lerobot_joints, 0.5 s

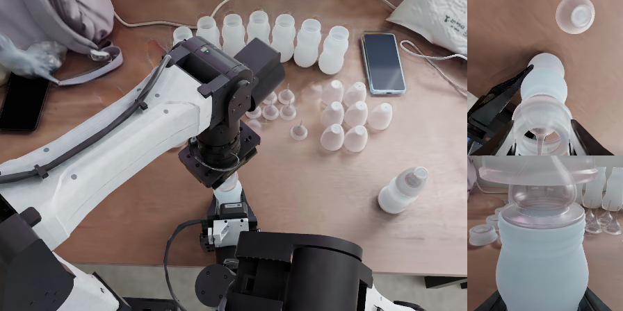R joints 80 125 25 84 72 13, 213 46 49, 99 12 -8, 12 -99 2, 45. L joints -39 95 82 -79 0 -85, 225 51 140, -2 1 -100, 72 -69 -2, 38. Camera -5 -1 704, 42 6 -91, 5 -100 -4
{"right_j1.pos": 79.6, "right_j2.pos": 124.5, "right_j3.pos": 25.2, "right_j4.pos": 84.3, "right_j5.pos": 72.1, "right_j6.pos": 13.1, "right_grip.pos": 46, "left_j1.pos": -38.6, "left_j2.pos": 94.6, "left_j3.pos": 81.7, "left_j4.pos": -78.5, "left_j5.pos": 0.4, "left_j6.pos": -84.8, "left_grip.pos": 38}

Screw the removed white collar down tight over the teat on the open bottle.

{"right_j1.pos": 80.0, "right_j2.pos": 124.4, "right_j3.pos": 25.1, "right_j4.pos": 84.1, "right_j5.pos": 72.1, "right_j6.pos": 13.1, "right_grip.pos": 38, "left_j1.pos": -39.1, "left_j2.pos": 93.8, "left_j3.pos": 79.3, "left_j4.pos": -76.5, "left_j5.pos": 0.1, "left_j6.pos": -86.4, "left_grip.pos": 31}
